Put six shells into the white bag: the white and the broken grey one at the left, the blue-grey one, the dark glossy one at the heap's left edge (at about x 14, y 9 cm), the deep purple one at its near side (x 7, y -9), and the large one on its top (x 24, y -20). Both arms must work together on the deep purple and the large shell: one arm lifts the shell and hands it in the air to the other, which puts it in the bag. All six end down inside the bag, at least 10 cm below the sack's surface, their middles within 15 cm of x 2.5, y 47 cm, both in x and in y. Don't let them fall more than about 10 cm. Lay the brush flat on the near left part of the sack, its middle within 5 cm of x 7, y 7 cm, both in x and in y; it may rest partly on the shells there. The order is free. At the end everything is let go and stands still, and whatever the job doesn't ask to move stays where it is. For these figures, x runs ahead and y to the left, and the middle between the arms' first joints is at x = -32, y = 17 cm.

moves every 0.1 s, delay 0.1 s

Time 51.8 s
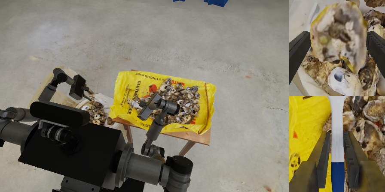C558 R496741372471589535559487580012e503725303 L399768412537593501505499400048e340726358

R494536482 L490550499500487507490
R499532497 L490548499500488507490
R501523500 L493539498500492504490
R500516500 L497530499500495502490
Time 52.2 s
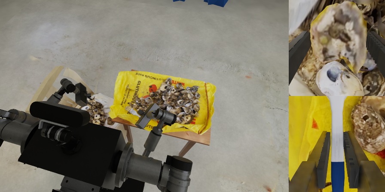C558 R493755366470589533560490579012e500730290 L395789412527596506523500403048e341731349

R500512501 L499521499
R500511500 L500513500
R500506500 L500506500
hold
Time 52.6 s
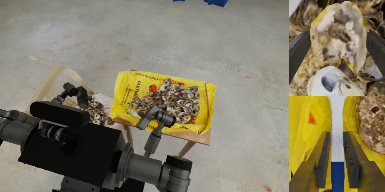C558 R493760366470589533560490579012e501731286 L394797412525597507527500404048e341733346

hold
hold
R500500500500500500514 L500500500500500500518
R500500500500500500514 L500500500500500500518
